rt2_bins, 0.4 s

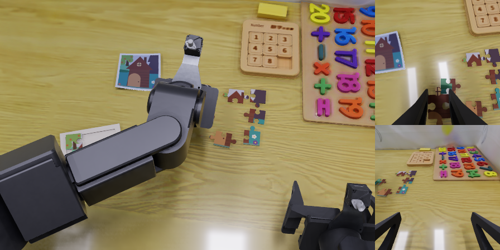R 387 -223 78, 93 1 -36, 0 -100 -3, 99. L 547 5 60, 58 -8 -81, -13 -99 0, 28. Camera 108 -27 760, 49 4 -87, 8 -100 0

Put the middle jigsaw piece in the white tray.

0 128 128 128 128 128 128 1 113 164 128 128 128 140 193
